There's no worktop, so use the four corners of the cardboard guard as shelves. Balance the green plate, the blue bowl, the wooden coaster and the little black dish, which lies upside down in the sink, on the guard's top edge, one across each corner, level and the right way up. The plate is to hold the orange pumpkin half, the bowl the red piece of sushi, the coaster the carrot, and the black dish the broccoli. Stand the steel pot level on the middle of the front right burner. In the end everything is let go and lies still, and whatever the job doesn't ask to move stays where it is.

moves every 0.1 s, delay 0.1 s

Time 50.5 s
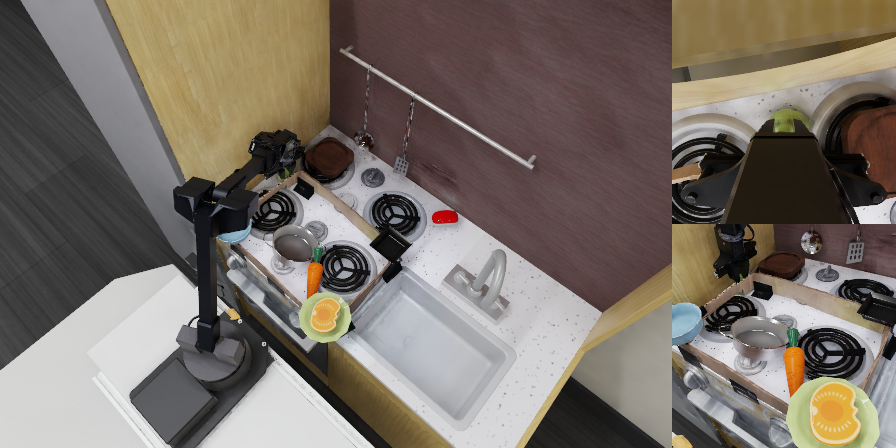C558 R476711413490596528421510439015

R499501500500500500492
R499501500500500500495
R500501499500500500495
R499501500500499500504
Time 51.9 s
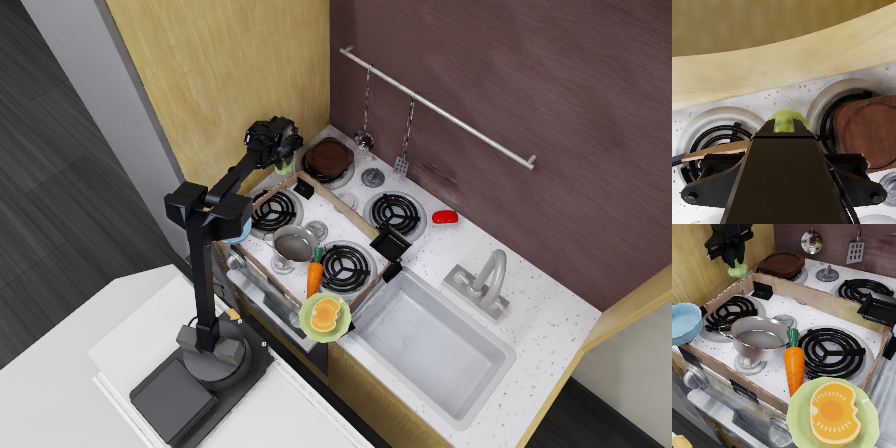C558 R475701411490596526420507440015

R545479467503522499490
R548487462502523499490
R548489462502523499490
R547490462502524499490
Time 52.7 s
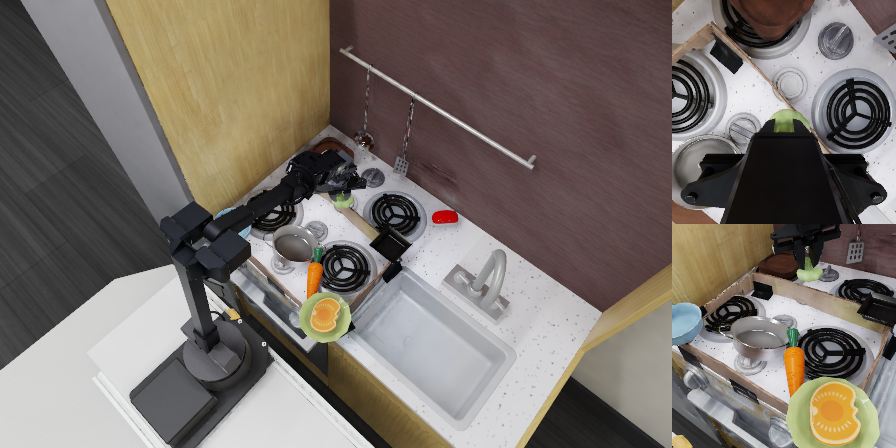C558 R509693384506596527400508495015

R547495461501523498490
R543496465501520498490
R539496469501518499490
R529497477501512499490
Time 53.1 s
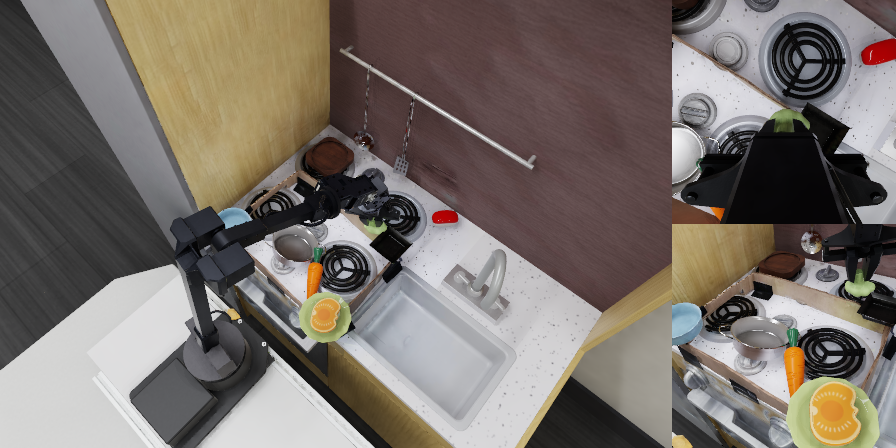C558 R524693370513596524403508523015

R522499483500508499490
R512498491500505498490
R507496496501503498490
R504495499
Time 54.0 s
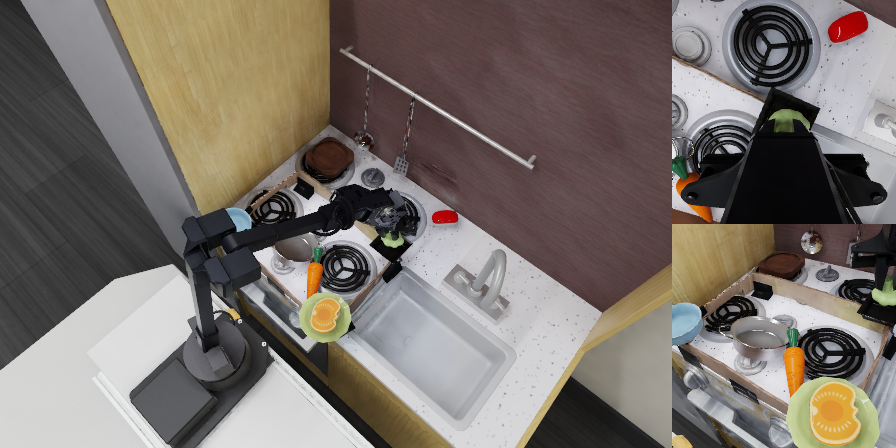C558 R531694365516596523406509532015

R501498500
R501498500
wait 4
R497508504499499501490
R494516507499498502490
R494516506
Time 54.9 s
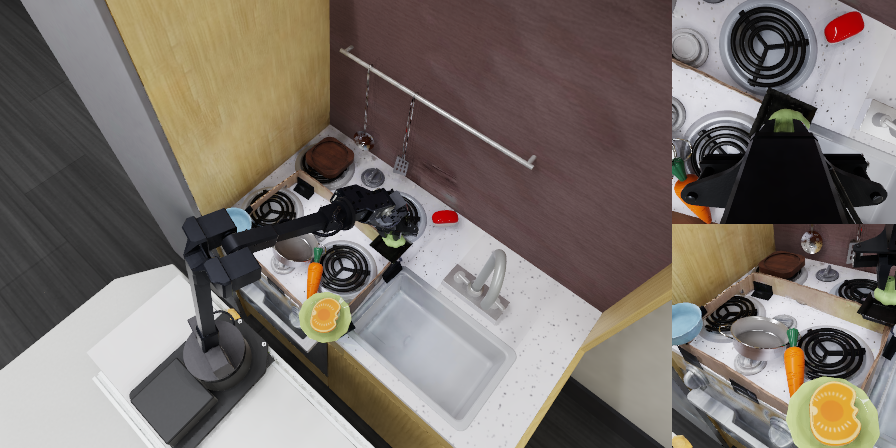C558 R532694365518596523406509533015

R495515504500498502490
R495512502
R496511500
R496509501
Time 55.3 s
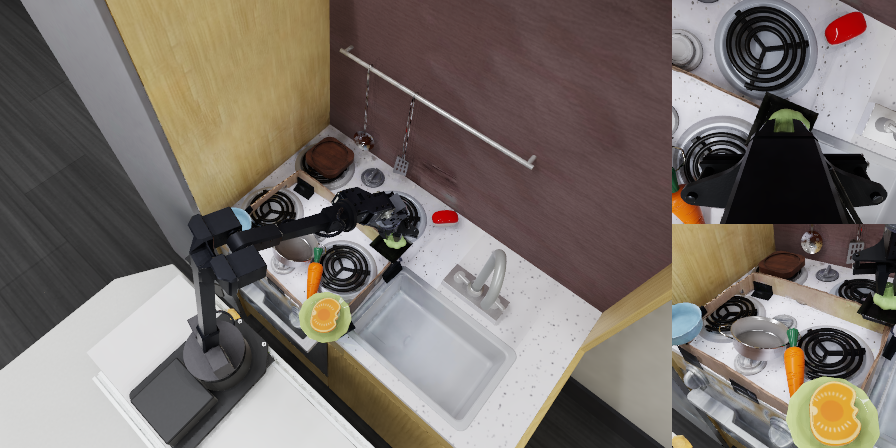C558 R532697366518595524406510533015

R496508501
R496507501499498501515
R497505500499498501515
R496505500499498501512
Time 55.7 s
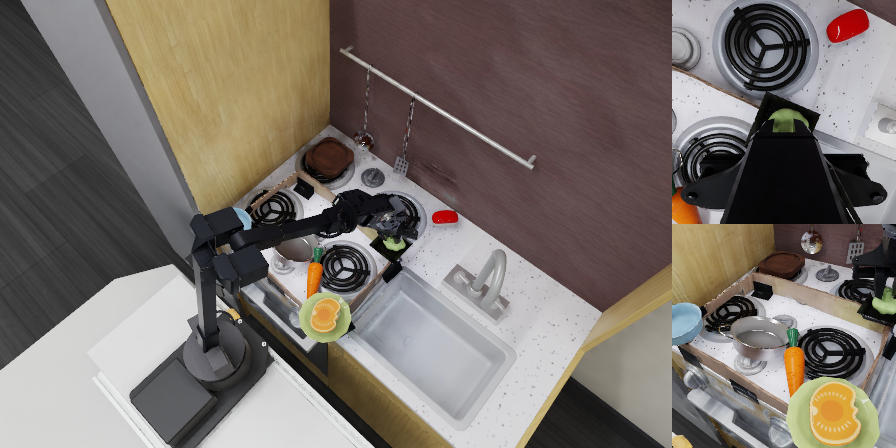C558 R532698366518595523406510533016

R496505501
R496504501
R496504501
R498503500
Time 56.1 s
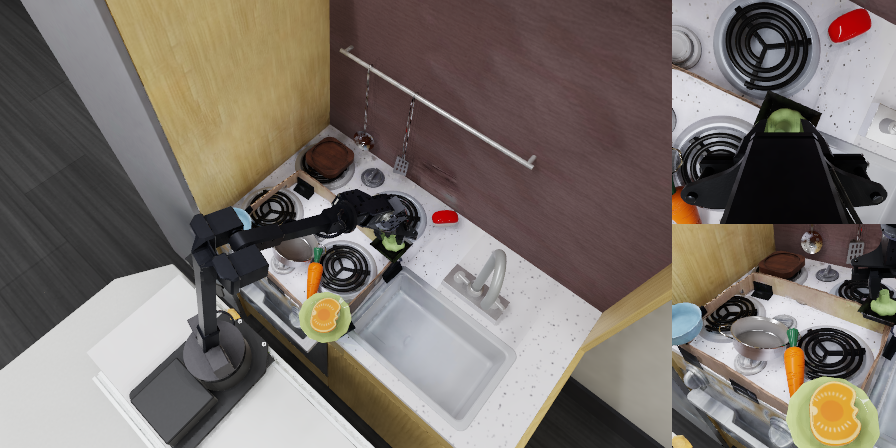C558 R532699366518596523406510533028

R499502501
hold
hold
hold
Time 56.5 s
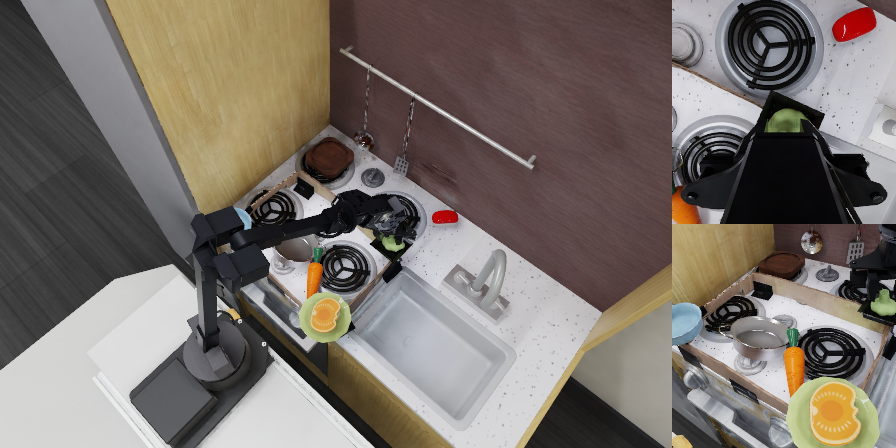C558 R531700366517596523406510532028

hold
R499486497
R498472493
R503470497501506499500
R509472502503512497500
R518482513506523498514
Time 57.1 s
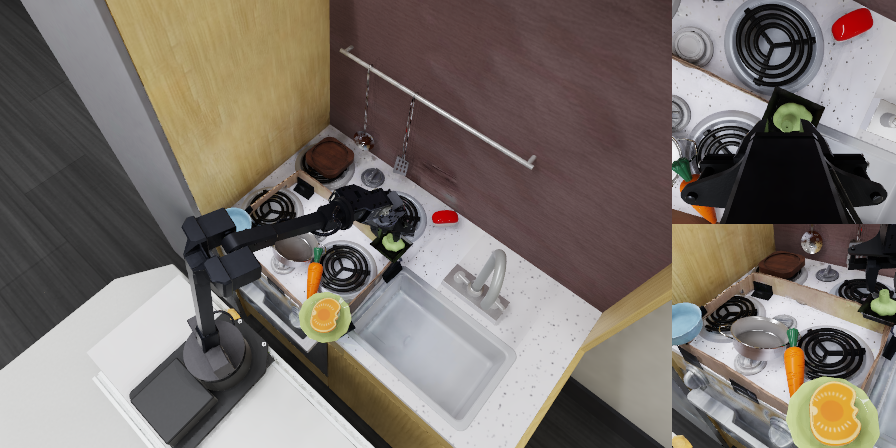C558 R530694365516596523407507536028

R526490520507531499514
R529495525508533499508
R527502525507534501500
R527502525507534501500
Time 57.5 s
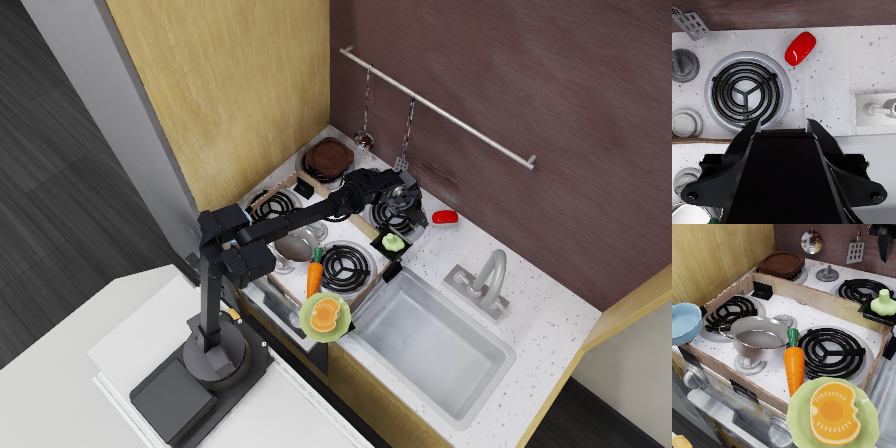C558 R540689372528593524433501574041

R528503524507534500500
R528512524507533500500
R528519525507533500500
R520532517504522501500
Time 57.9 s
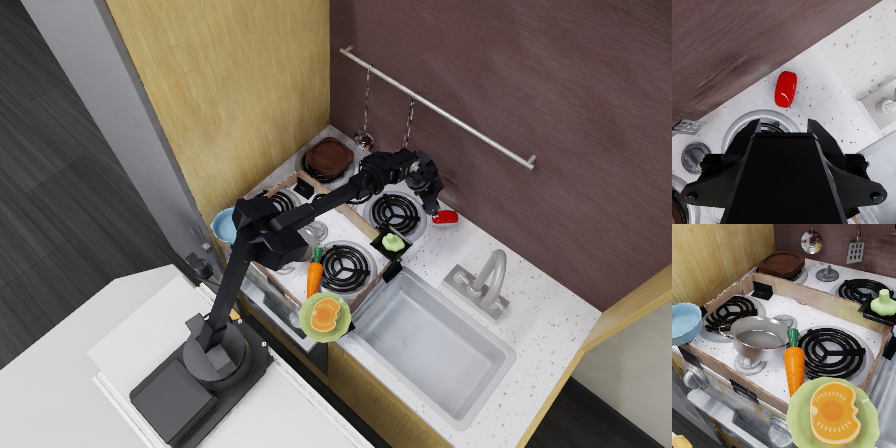C558 R551690381537591520472491596041

R511542511502511500500
R505535505501506500500
R503524502500503500500
R502510501
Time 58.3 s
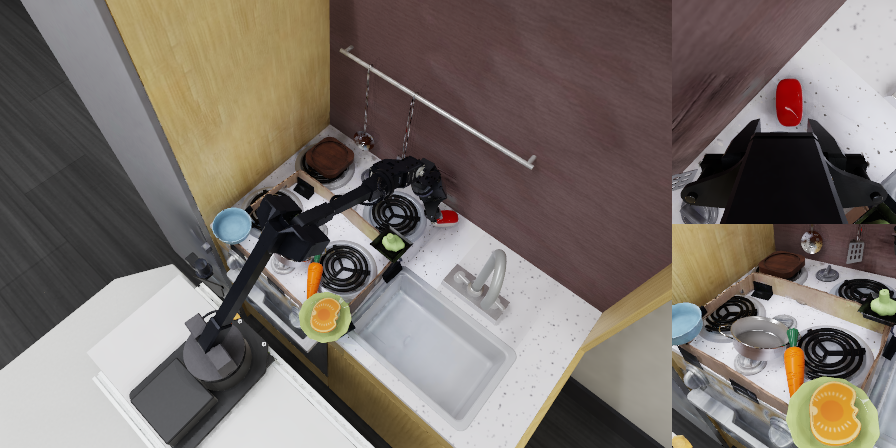C558 R556705386539591515495486599041

R501502501
R502499500
R502498500
R502498500
R501498500
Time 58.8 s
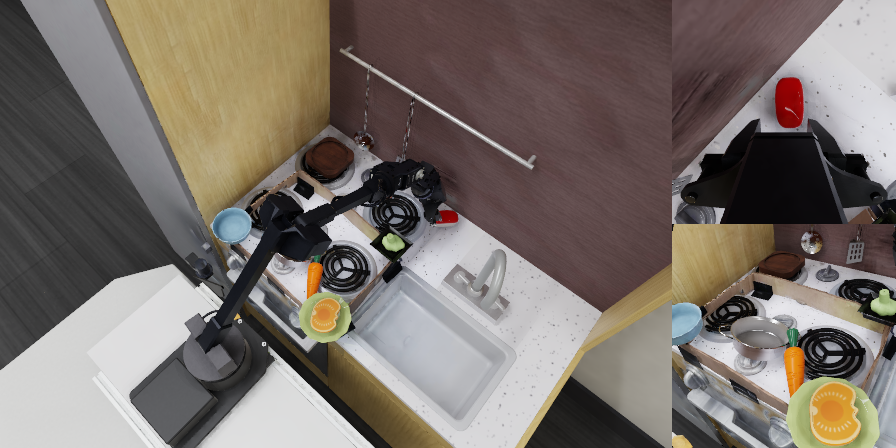C558 R557707386539591515495486599041

hold
hold
hold
R509503498
R516508498501500500500
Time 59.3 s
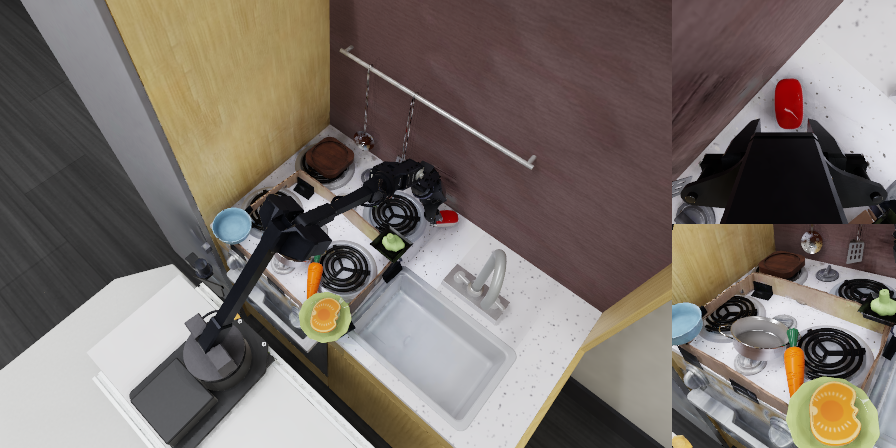C558 R557707386540591514495486599041

R517513497
R513514497
R512513495
R510512496499501502500
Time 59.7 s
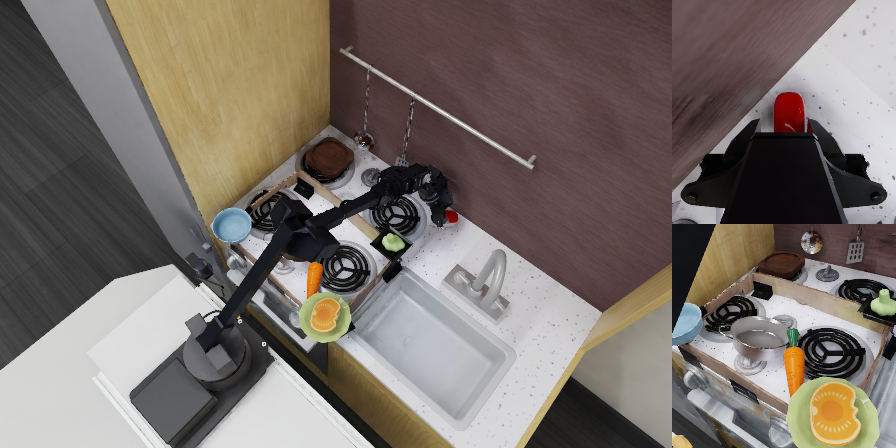C558 R561711386541590514495487599041

R509510497
R508509497
R504507497
R502503497
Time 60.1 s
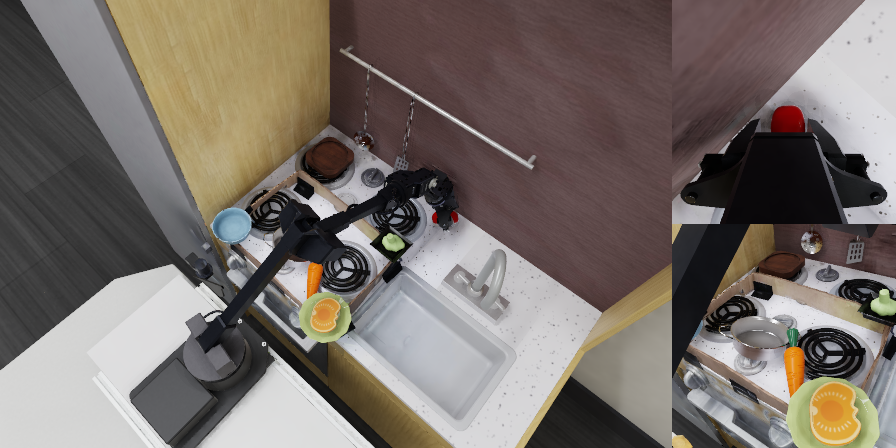C558 R565714387541590514495487599041

R501500497500500501492
R500501498500500501492
R501500498500500501484
R500500498500500500484
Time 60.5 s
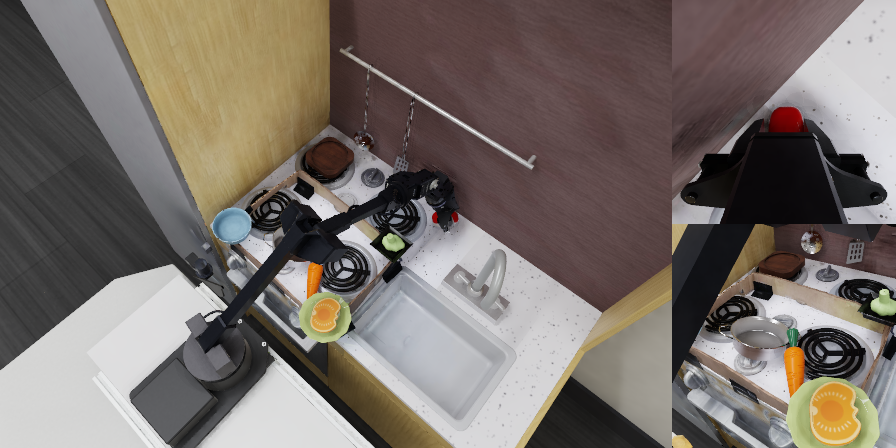C558 R565715386540590514495487599033

R500500498500500500484
R501500499500500500484
R501499500500500500492
R500500500500500500492
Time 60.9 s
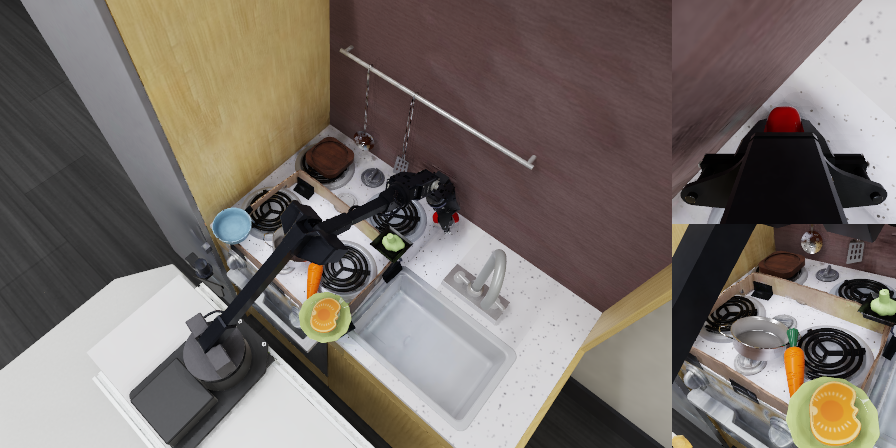C558 R565715386540590514495487599029

R499500500500500500492
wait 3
R498486498
R495474496
R487465496500496500490
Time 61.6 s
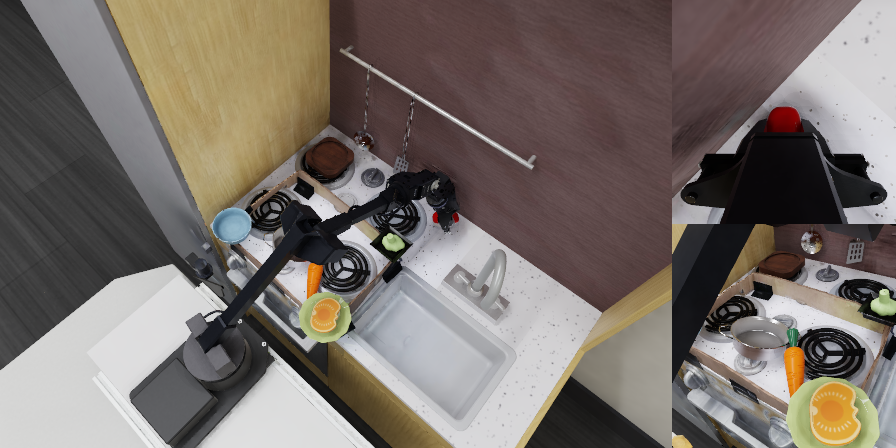C558 R565713386540591514495487599029

R481458499500493499490
R468459500500487498490
R457461501501482498490
R447470499501479498490
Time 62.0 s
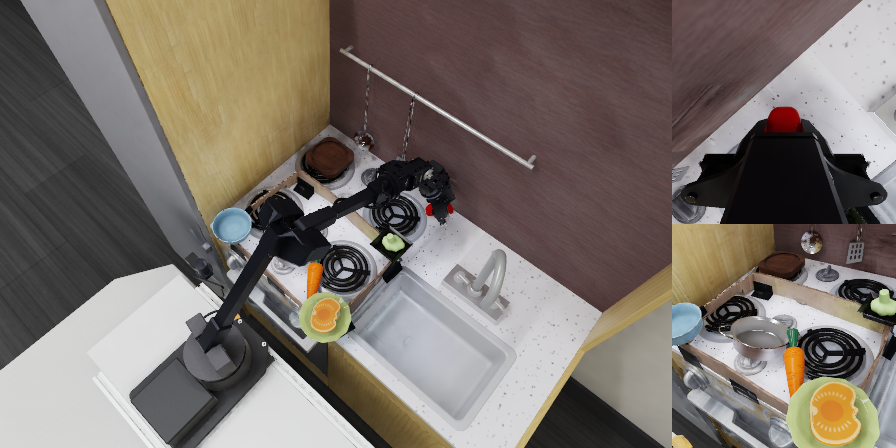C558 R556700382538591517483489598029

R441477499501476497490
R437486496500476498490
R437489496500476498490
R437492496500475498490
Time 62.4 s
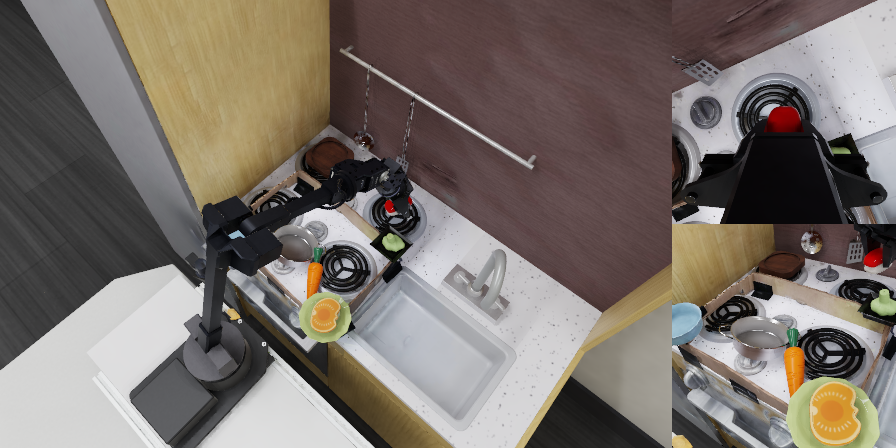C558 R534693381532590528452490587028

R438493495500475498490
R438495495500476498490
R438495495500476498490
R437497495500475498490
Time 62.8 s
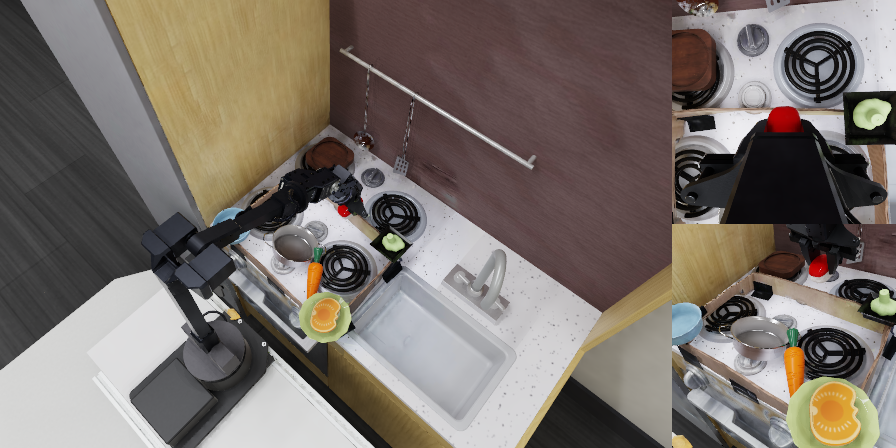C558 R510692379522591536425492566028

R437497495500475498490
R437498495500474498490
R436499494499474498490
R437500493499475498490
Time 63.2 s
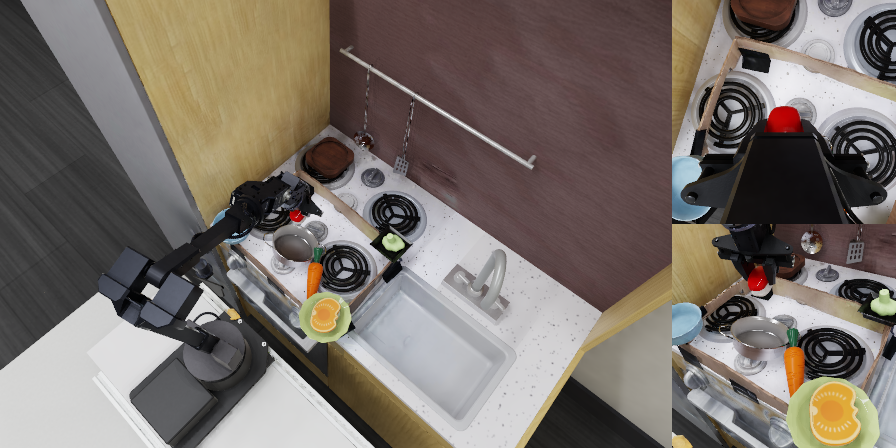C558 R485691377510591540407494537028

R437500493499474498490
R443503494499477499490
R449504494500480498490
R462506495500486499490
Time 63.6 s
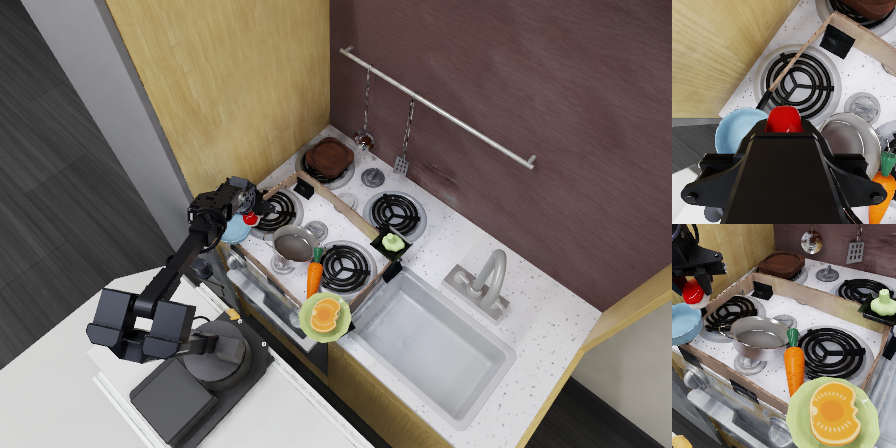C558 R462692375499591541400495507028

R472506497500490499490
R487503499500496499490
R495502499
hold
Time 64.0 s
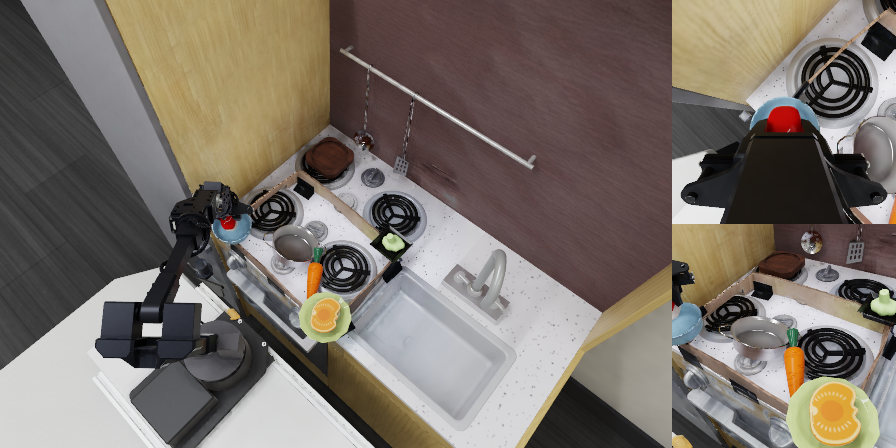C558 R453694374495591540400496496028

hold
R498510500
R497520500499499501490
R498520499
R499518498
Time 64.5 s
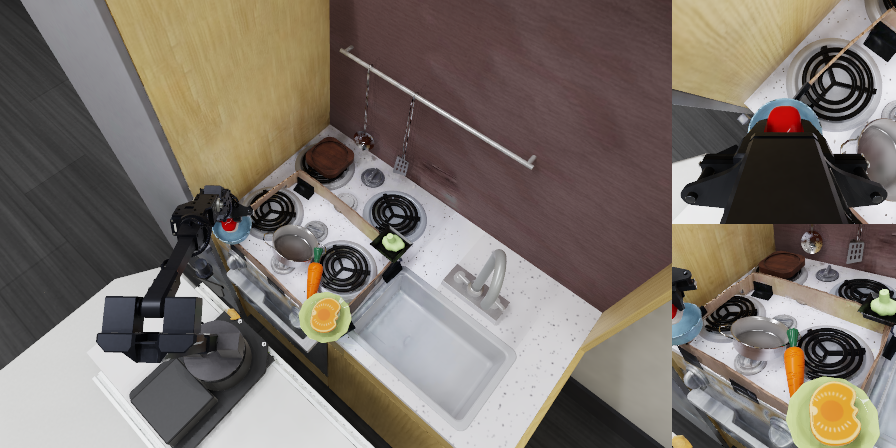C558 R453697375495591541400496496028

R500514499
R500513498
R500509499
R499507499
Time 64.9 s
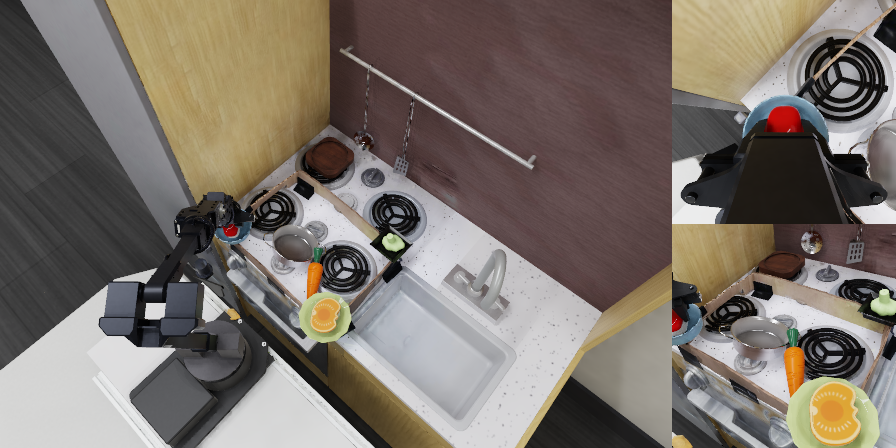C558 R453702375495591541400496495028

R500504499500499500514
R500502499500500500506
R500502500
hold
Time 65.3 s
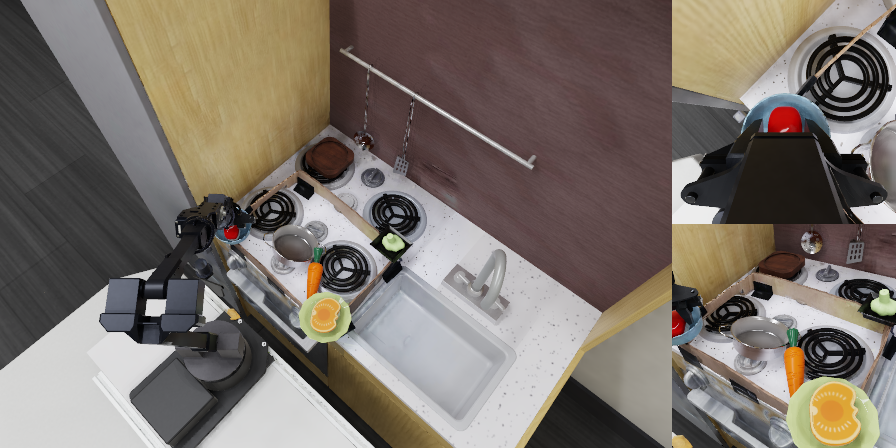C558 R453703375494591541400496494035

hold
hold
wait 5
R500486501
R500471502501500500500
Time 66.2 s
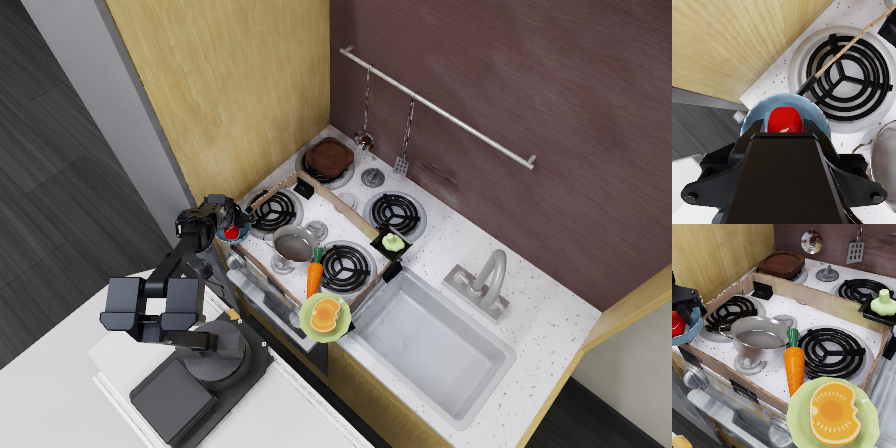C558 R453703375494591541400496494034

R507468507500498499500
R514468516501496498500
R527481528496488495492
R537490539493482493492
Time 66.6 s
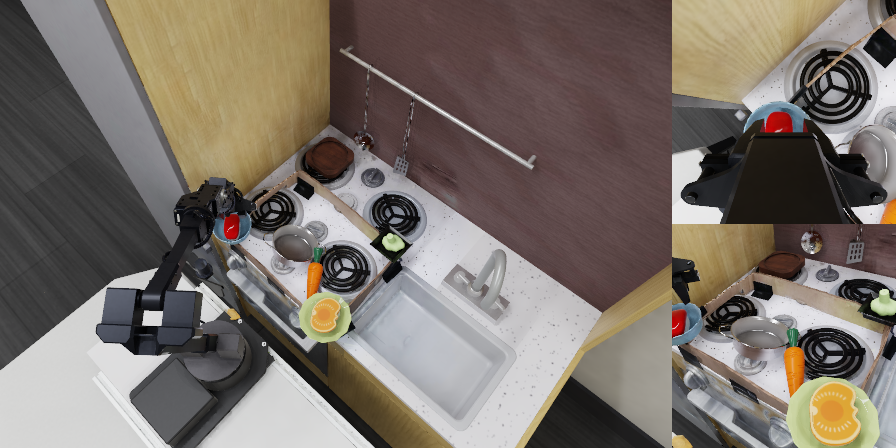C558 R456693377494593537401499487033

R544498543490482492492
R545501542489481492500
R545502542489480491500
R545503542490480491500
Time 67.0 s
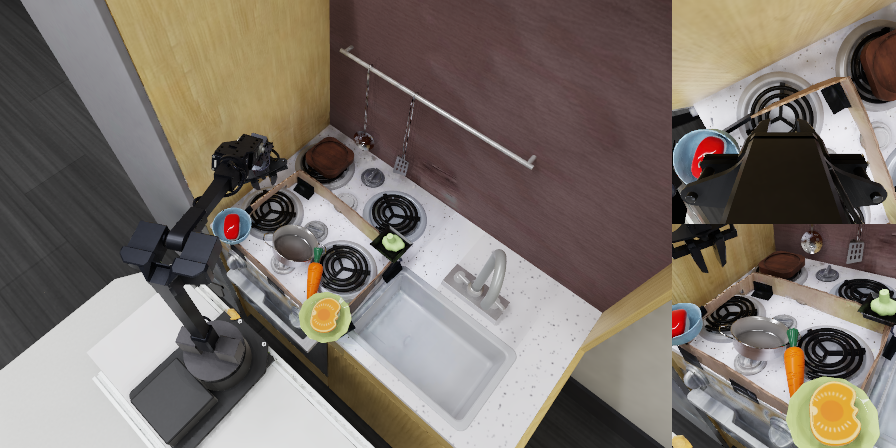C558 R471692394497597523409507459024

R544506542490480492500
R544510541489481492500
R536520535492485493500
R528529527495489495500
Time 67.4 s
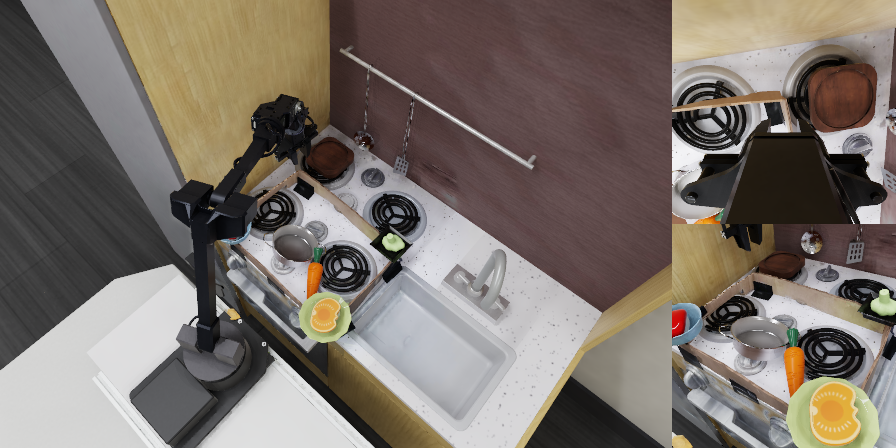C558 R485693409503599511424509436024

R517526515497493497500
R510520507498496499500
R506508503
R504501502
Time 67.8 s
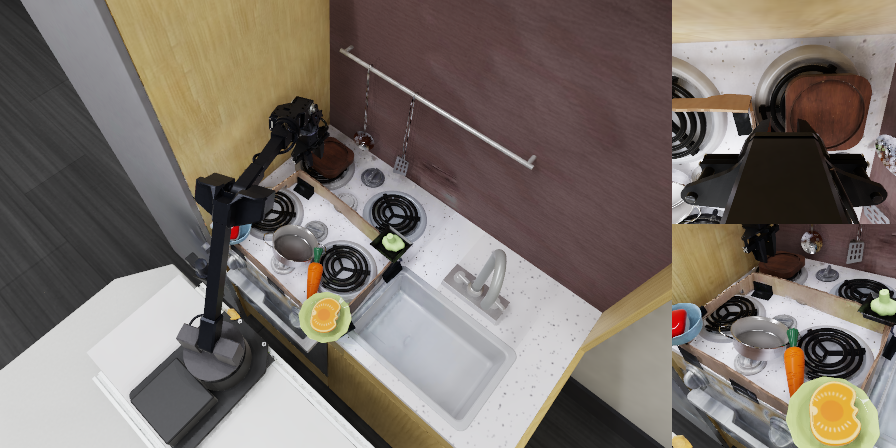C558 R492704416505600506431508428024

R503498501
R502497501
R503497501
R503497501
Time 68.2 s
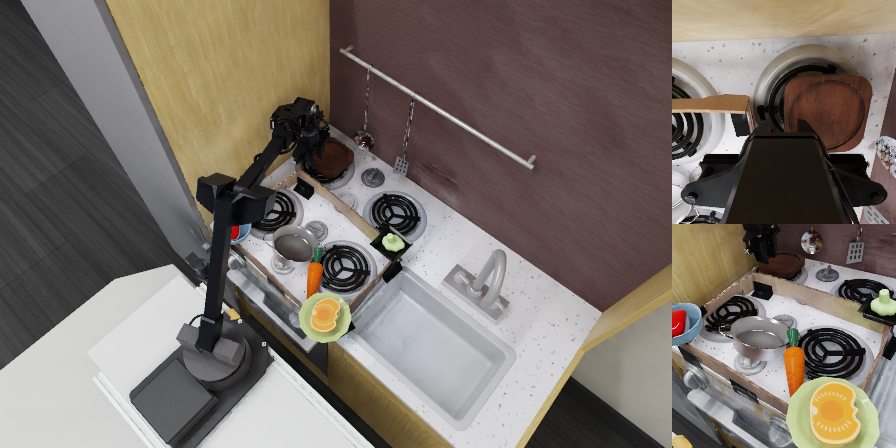C558 R492704416505600506431508428024

R502498501
hold
hold
hold
